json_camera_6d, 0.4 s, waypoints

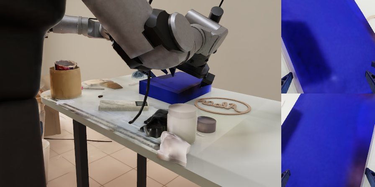R 172 -51 994, 0 39 92, 89 43 -17, 103. L 82 -75 1071, 78 62 12, 29 -18 -94, 103. Camera 283, 1 -96 -27
{"right": {"position": [0.172, -0.051, 0.994], "rotation": [0.460, -0.818, 0.344, 0.888, 0.426, -0.174], "gripper": 0.103}, "left": {"position": [0.082, -0.075, 1.071], "rotation": [0.561, -0.766, 0.315, 0.287, -0.177, -0.942], "gripper": 0.103}}

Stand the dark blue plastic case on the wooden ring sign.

{"right": {"position": [0.160, -0.062, 0.997], "rotation": [0.469, -0.814, 0.343, 0.883, 0.436, -0.173], "gripper": 0.103}, "left": {"position": [0.088, -0.082, 1.059], "rotation": [0.566, -0.762, 0.315, 0.271, -0.188, -0.944], "gripper": 0.103}}
